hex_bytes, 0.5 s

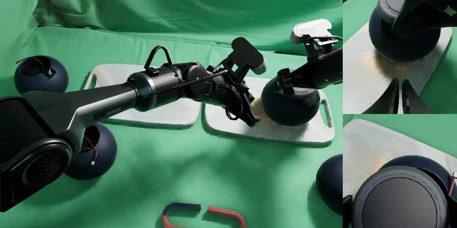R 281 469 447, -16 85 49, 96 1 29, 91. L 165 474 403, 69 63 36, 46 0 -89, 3. Camera 615, 0 80 60, 100 0 0

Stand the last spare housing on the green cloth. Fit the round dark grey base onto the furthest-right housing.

80484383780080080023681981482B7F782A7F4F93
